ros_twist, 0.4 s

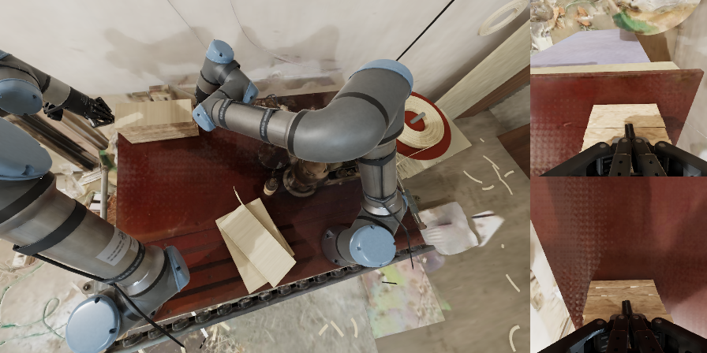R 641 96 75, 1 42 -91, -100 3 0, 0. L 653 404 75, -2 -42 -91, 100 -4 0, 0. Camera 97 5 776, 30 -18 -94, -22 -97 11

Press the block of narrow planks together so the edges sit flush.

right_twist: {linear: {x: 0.000, y: 0.004, z: 0.006}, angular: {x: 0.00, y: 0.00, z: 0.01}}
right_gripper: {position: 0.000}
left_twist: {linear: {x: -0.002, y: -0.004, z: 0.005}, angular: {x: 0.00, y: 0.00, z: 0.01}}
left_gripper: {position: 0.000}
